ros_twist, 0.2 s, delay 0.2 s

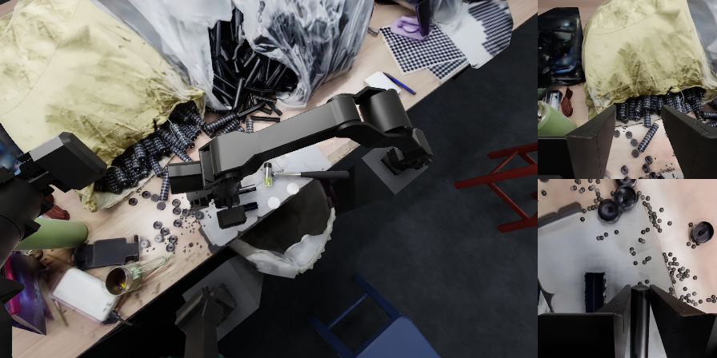R 210 150 34, 8 22 -97, 93 -36 0, 15. L 318 328 309, 77 -3 -64, -3 -100 1, 41. Camera 47 123 603, 22 -16 -96, -60 -80 0

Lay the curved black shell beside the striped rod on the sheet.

right_twist: {linear: {x: -0.008, y: 0.006, z: -0.017}, angular: {x: 0.00, y: 0.00, z: -0.01}}
right_gripper: {position: 0.009}
left_twist: {linear: {x: 0.000, y: 0.000, z: 0.000}, angular: {x: 0.00, y: 0.00, z: 0.00}}
left_gripper: {position: 0.042}
